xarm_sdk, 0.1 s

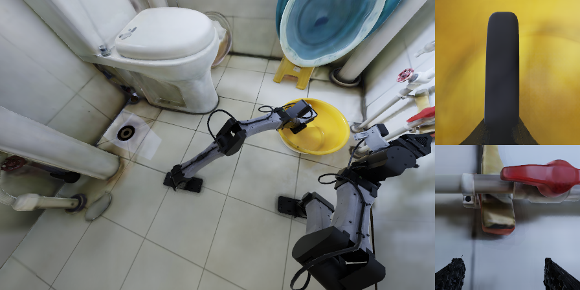R 237 -501 282, 61 -79 6, -3 5 100, 60. L 419 -263 47, 41 -57 -71, -82 -58 -1, 13. Camera -82 5 734, 40 19 -90, 22 -97 -10
right.set_servo_cartesian([236.9, -501.0, 281.8, 86.7, 0.6, 37.7])
right.set_gripper_position(547)
left.set_servo_cartesian([419.4, -263.3, 46.6, -179.1, -44.6, -55.5])
left.set_gripper_position(116)

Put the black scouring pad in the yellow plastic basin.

left.set_servo_cartesian([422.8, -269.3, 50.7, -180.2, -46.8, -55.8])
left.set_gripper_position(0)
